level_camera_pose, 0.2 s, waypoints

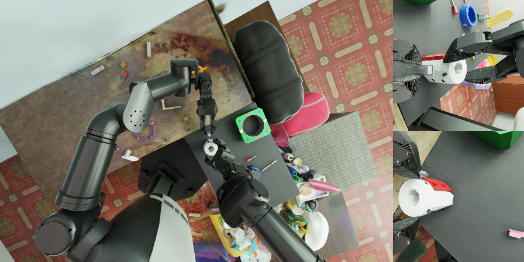R 66 737 -160, -24 96 12, -43 0 -90, 63. L 58 768 -91, 10 50 -86, -99 1 -11, 17. Camera 819, 0 99 -11, 100 0 0
R517684210476596512457500410063 L514692227510550414401501489017

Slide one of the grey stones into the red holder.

R517684210475597508472500404022 L514692227510550414401501489000
